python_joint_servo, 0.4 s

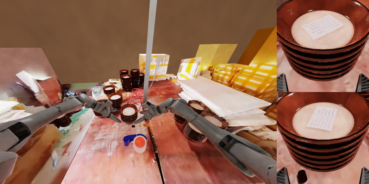R joints -25 -38 -35 -113 19 -56 40, 536 22 78, 30 65 -70, 91 -42 0, 119. L joints 14 63 47 -85 -30 13 -62, 551 192 77, 19 -69 -70, -97 -26 0, 119. Base. Camera 42 23 644, 86 -1 -51, 0 -100 0
right.servo_j([-0.436, -0.664, -0.619, -1.967, 0.332, -0.985, 0.692])
right.gripper.move(0.119)
left.servo_j([0.238, 1.105, 0.816, -1.479, -0.527, 0.236, -1.087])
left.gripper.move(0.119)
base.move(0.000, 0.000, 0.000)

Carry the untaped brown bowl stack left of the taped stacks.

right.servo_j([-0.436, -0.656, -0.628, -1.951, 0.327, -0.971, 0.688])
left.servo_j([0.199, 1.113, 0.890, -1.472, -0.551, 0.215, -1.057])
